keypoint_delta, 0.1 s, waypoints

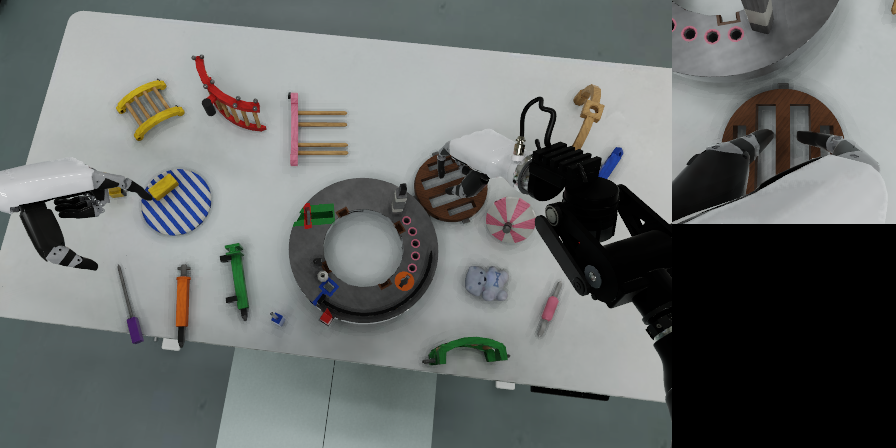R 169 778 305, -47 86 -19, -34 2 94, 20, tips -25 137 200, -32 175 214, -39 127 163, -60 130 156, -82 134 150. L -276 591 168, 65 57 -50, 56 8 83, 91, tips 26 92 187, 23 213 189, 37 127 148, 58 132 142, 80 136 135. Camera 773, -1 96 29, 100 1 0

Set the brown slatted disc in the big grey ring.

R498501498503501496498501507t500500500i500499500
